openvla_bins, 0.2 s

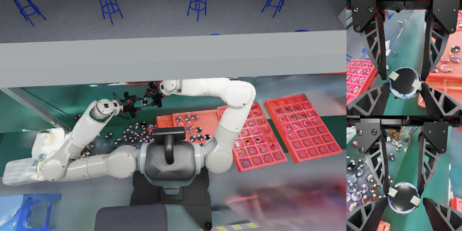R -150 -84 1037, -66 32 68, -34 -93 10, 51. L -179 -73 1037, 67 -17 72, 34 93 -10, 38. Camera 1253, 0 -46 -89

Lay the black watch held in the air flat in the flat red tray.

128 128 128 128 128 128 147 128 128 128 128 128 128 0
